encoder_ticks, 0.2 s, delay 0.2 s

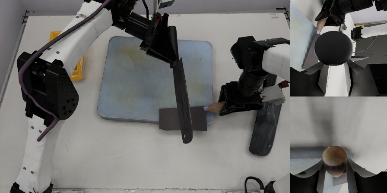R joints 8 105 68 -61 0 103, 287 -221 60, -14 -1 -99, -99 -1 14, 35. L joints -25 140 136 -63 69 1, 377 -45 215, -28 -90 -33, -43 -19 88, 31. Camera 1 8 736, 43 3 -90, 1 -100 -3
2139,3244,2827,1355,2045,3215,35,1760,3636,3595,1335,2838,2054,31

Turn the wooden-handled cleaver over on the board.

2140,3282,2816,1368,2039,3221,0,1760,3636,3595,1335,2838,2054,0
